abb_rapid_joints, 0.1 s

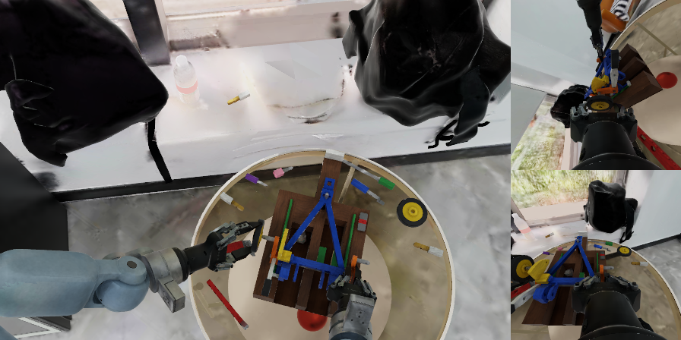R joints -143 -57 78 132 111 27 73, 436 -76 163, 74 10 -66, 14 -99 0, 9. L joints -20 -11 99 -123 6 5 -25, 415 134 173, 71 -62 -34, -47 -6 -88, 72. Camera 129 17 1232, 37 15 -92, 39 -92 0
T_ROB_R: MoveAbsJ [-142.8,-56.7,77.9,131.9,111.0,26.9,73.4], vmax, fine, tool0;
T_ROB_R: g_MoveTo 8.9;
T_ROB_L: MoveAbsJ [-19.5,-10.9,98.5,-122.8,6.0,4.9,-25.0], vmax, fine, tool0;
T_ROB_L: g_MoveTo 71.9;

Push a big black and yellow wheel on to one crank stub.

T_ROB_R: g_MoveTo 0.0;
T_ROB_L: MoveAbsJ [-19.4,-11.8,98.4,-123.1,5.5,5.8,-25.3], vmax, fine, tool0;
T_ROB_L: g_MoveTo 66.6;
